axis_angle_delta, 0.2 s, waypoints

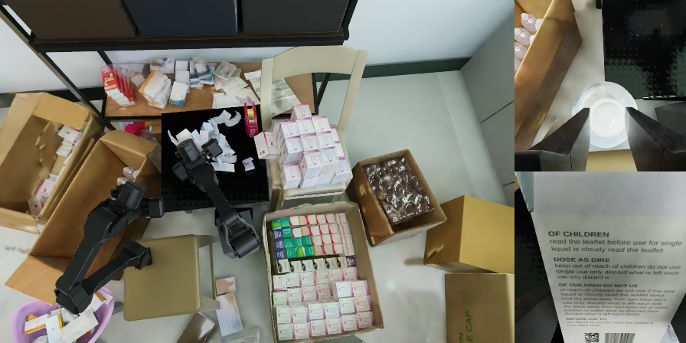R 306 -114 534, 64 7 -76, 32 -93 18, 58. L 144 97 617, 40 -7 -91, -20 -98 -1, 19. Camera -170 -222 1656, 30 -8 -95, -27 -96 0

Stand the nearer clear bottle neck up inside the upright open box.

right position: -3.0 4.0 0.0; rotation: 0.63 -0.77 0.10 10.2; gripper: 5.4
left position: 0.0 0.0 0.0; rotation: 0.20 -0.45 0.87 0.1; gripper: 1.3
